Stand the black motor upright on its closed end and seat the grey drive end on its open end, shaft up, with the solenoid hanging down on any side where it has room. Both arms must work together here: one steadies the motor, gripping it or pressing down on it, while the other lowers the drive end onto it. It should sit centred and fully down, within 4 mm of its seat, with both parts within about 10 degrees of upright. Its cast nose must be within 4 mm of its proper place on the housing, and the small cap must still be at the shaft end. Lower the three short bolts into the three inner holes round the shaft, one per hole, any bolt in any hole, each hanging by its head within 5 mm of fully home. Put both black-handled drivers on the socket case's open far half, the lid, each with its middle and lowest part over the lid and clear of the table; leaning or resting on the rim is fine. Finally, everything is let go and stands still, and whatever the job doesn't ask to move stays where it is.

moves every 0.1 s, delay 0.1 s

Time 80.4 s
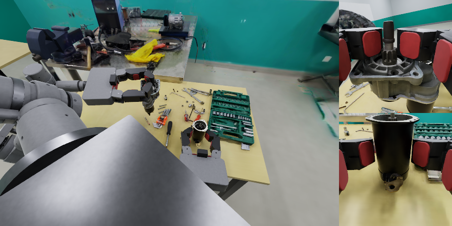C548 R536658356516525596599501483038e567624201 L481602380600502504503524403002e365604308 E546548

L508499498
L507499497500501500498
L507499498500502500498
L506499499
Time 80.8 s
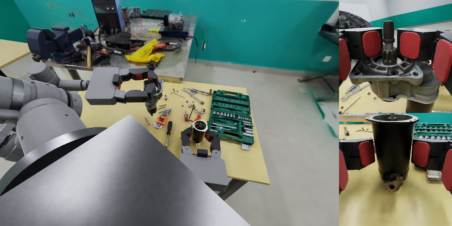C548 R536658356516525596599501483038e567624201 L484602378600502501500524403002e365604309 E546548

L505499498
L505499498500501500498
Re505497504 L505499499
Re505497504 L504499500
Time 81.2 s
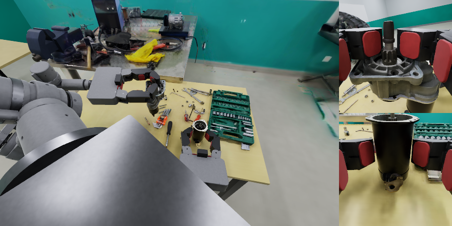C548 R536658356516525596599501483038e567624201 L487602377600502499498524403002e365604311 E546548

L503500500500501500498
L503500500
L503499500
L503499500
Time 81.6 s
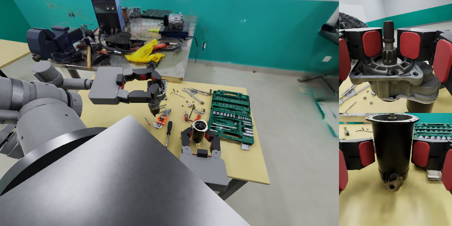C548 R536658356516525596599501483038e568624202 L488601377600502497497524403002e365604312 E546548

L503499500500501500498
L503500500
L504499499
L504499499
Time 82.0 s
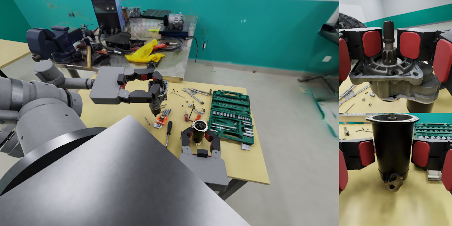C548 R536658356516525596599501483038e568624203 L489601376600502496496524403002e365604313 E546548

L503499500500501500498
Re505497504 L503500500
Re505497504 L503500500
hold
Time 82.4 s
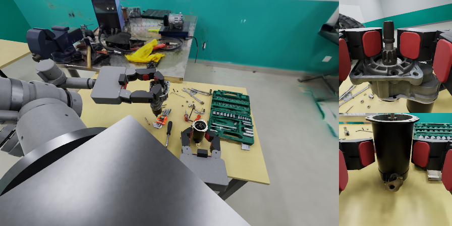C548 R536658356516525596599501483038e569623203 L491601375600502495494524403002e365604314 E546548

hold
hold
hold
hold
L506499497500502500498
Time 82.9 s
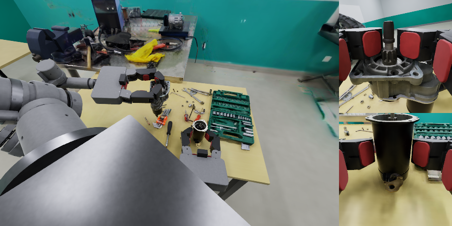C548 R536658356516525596599501483038e569623204 L491601375600502495495524403002e365604314 E546548

L511498494
L512498494500503500498
L511498495500503500498
L512498495500503500498
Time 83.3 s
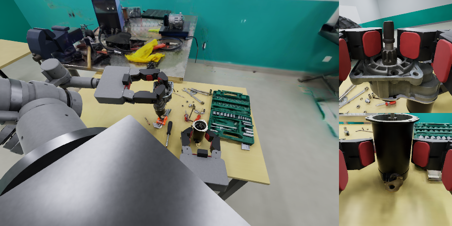C548 R536658356516525595599501483038e569623204 L495601373600502492491524403002e365604317 E546548

L512498494500503500498
L512498494500503500498
L512498494500503500498
L512499494500503500498
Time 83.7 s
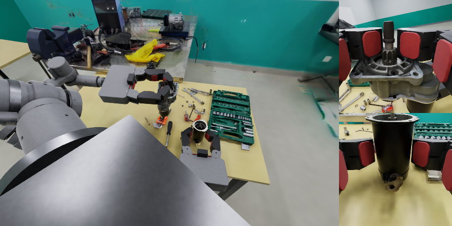C548 R536658356516525595599501483038e569623204 L500600371599502487487524404002e366604321 E546548

L512498494500503500498
L512498494500503500498
L512498494500503500498
Re504498503 L512498494500503500498
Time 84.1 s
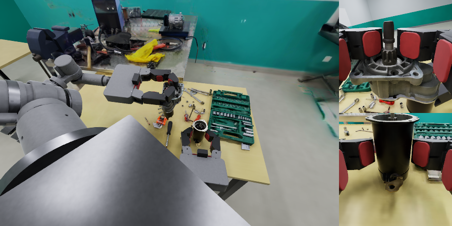C548 R536658356516525595599501483038e569623204 L506599368598502482482524404002e367603326 E546548

Re504497504 L512498494500503500498
L512499494500503500498e499493512
L512499494500503500498e499493513
L512498494500503500498
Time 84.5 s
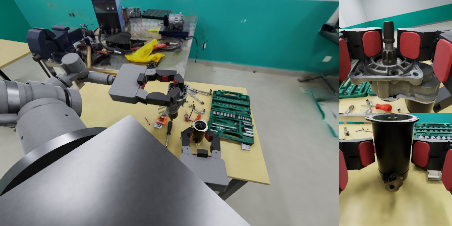C548 R536658356516525595599501483038e570622205 L511599365598502478478524405002e368602331 E546548

L512498495500503500498
L512499494
L512499494499502500498
L510500496
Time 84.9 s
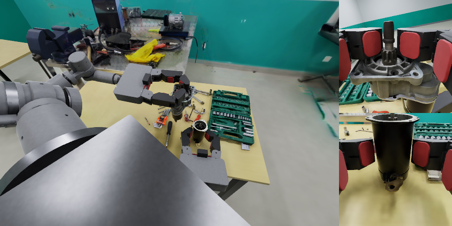C548 R536658356516525595599501483038e570622205 L516598363597502474474523406002e369600336 E546548

L510500496499501501498
L511500494497500502498
L512500494497500502498
L512501494497500501498
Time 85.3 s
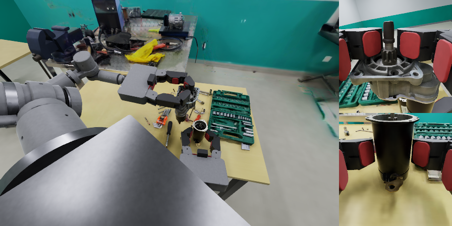C548 R536658356516525595599501483038e570622205 L521598360596503473473520406002e369599338 E546548

L512501495497499501498
L512501495497499502498e496488508
L512502495497500502498e497486511
L512502494496500501498
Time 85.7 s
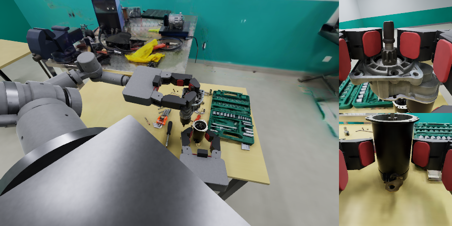C548 R536658356516525595599501483038e570622205 L525599359596504474474516405002e368597340 E546548

L512501494496500501498
L512501495497500502498
L507500497
L506501497498500501498
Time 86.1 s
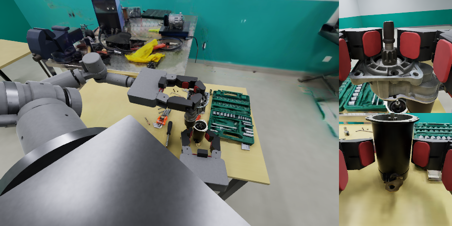C548 R536658356516525595599501483038e570622205 L531599356596505473473511404002e369594344 E546548

L508502496497500501498
L507501497e500490509
L507501497498500501498e499489509
Re504498503 L507501497
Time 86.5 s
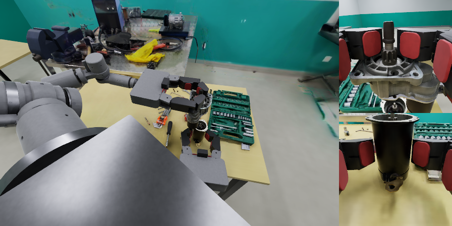C548 R536658356516525595599501483038e570622205 L533600354596505473473508404002e369591347 E546548

Re504498503 L507502497497500501498
L504501498
L502502498e499492505
L503504498e500495504
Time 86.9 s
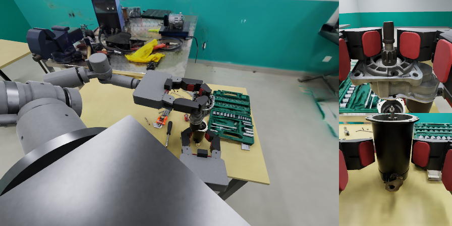C548 R536658356516525595599501483038e571622205 L536601353596505473473506404002e369588350 E546548

L503504499
L502502499
L501503499
L500504500
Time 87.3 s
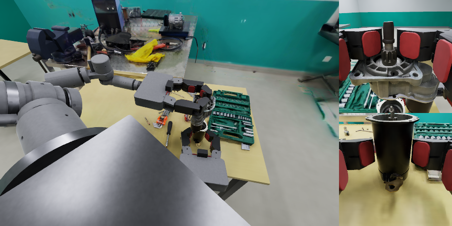C548 R536658356516525595599501483038e571622206 L537602353596505473473505404002e370587351 E546548

L500504500
L500503500
L500503499
L500503499
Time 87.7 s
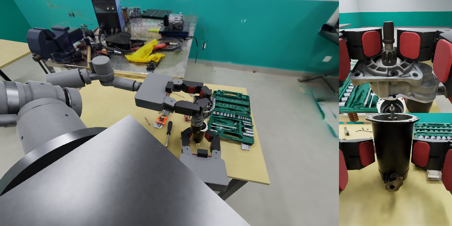C548 R536658356516525595599501483038e571621206 L537604353596505473473505404002e370588351 E546548

L500503500
L500503500
L500504500
L500504499
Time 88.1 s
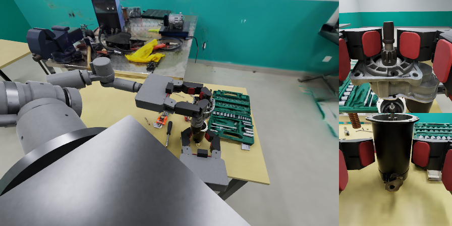C548 R536658356516525595599501483038e571621206 L537605353596505474473505404002e370589351 E546548

L500503499
L500503500
L500503500
hold
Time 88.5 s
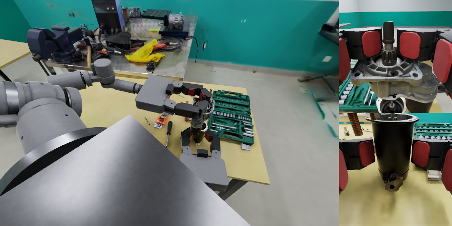C548 R536658356516525595599501483038e571621206 L537607353596505474473505404002e370590351 E546548

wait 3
L500501499
L500502500499500501498
L501503500
L501504499
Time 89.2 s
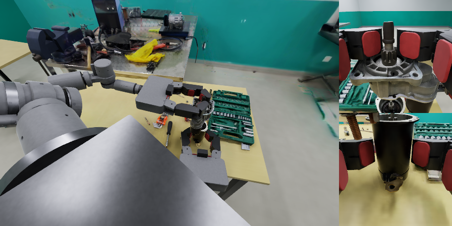C548 R536658356516525595599501483038e571621206 L537607353596506473473505404002e370590351 E546548

L501504499
L501503500500500501498
L501503500
L501504500
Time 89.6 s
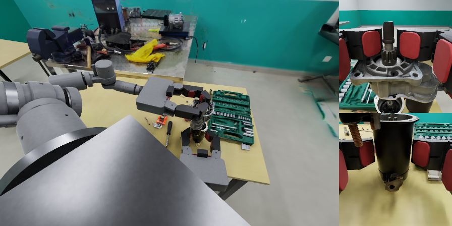C548 R536658356516525595599501483038e571621206 L537609353596507473473504404002e371589351 E546548

L501504500500500501498
L501503500
L501503499
L501504499500500501498
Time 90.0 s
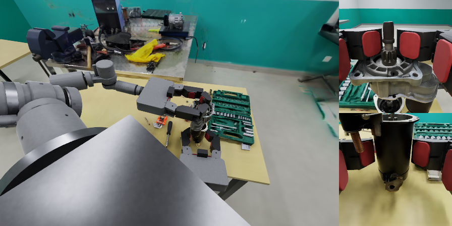C548 R536658356516525595599501483038e571621206 L538611352596508473473504404002e371589352 E546548

L500504500
L500503500
L501503500
L501504499500500501498
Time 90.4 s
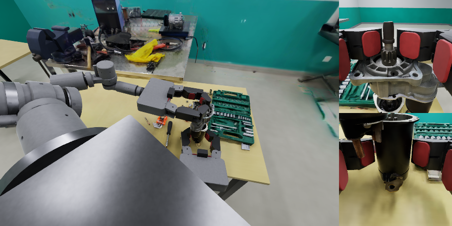C548 R536658356516525595599501483038e571621206 L538612352596509473473504404002e371589352 E546548

L501504499
L501504500
L501503500500500501498
L501503500
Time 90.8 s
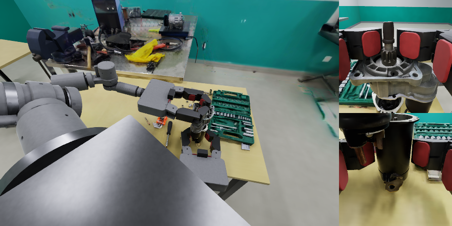C548 R536658356516525595599501483038e571621206 L538614352596510473473503404002e371589353 E546548

L501504500
L501504499500500501498
L501503499
L501503500
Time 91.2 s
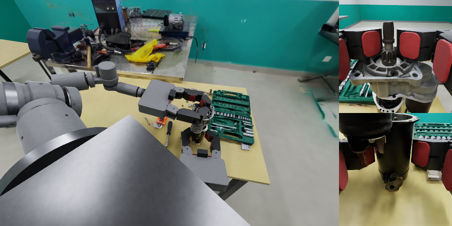C548 R536658356516525595599501483038e571621206 L539615352596511473473503404002e372588353 E546548

L500504500500500501498
L500504500
L501504500
L501503500
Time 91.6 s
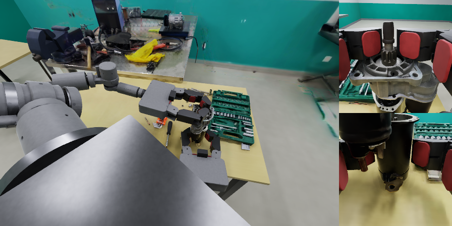C548 R536658356516525595599501483038e571621206 L539617352596512473473502404002e372588354 E546548

L500503500
L500503500
L500503500
L500503500
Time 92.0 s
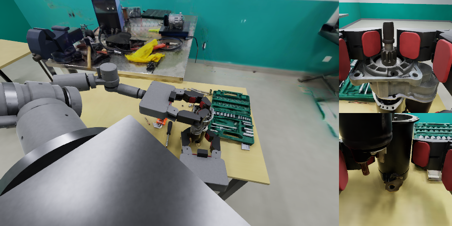C548 R536658356516525595599501483038e571621206 L539618352596512473473502404002e372589354 E546548

L500504500
L500504499
L500502499
L500502500
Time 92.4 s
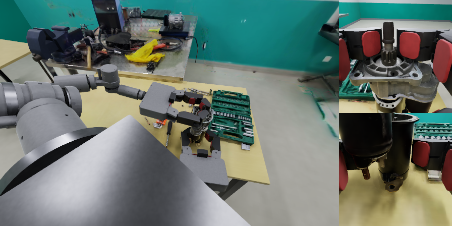C548 R536658356516525595599501483038e571621206 L539620352596512473473503404002e372590354 E546548

L500503500
L500504500
L500504500
L500504500
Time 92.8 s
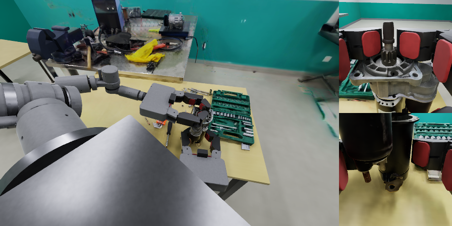C548 R536658356516525595599501483038e571621206 L539621352596512473473502404002e373590353 E546548

L500503500
L500503499
L500503499
L500503500
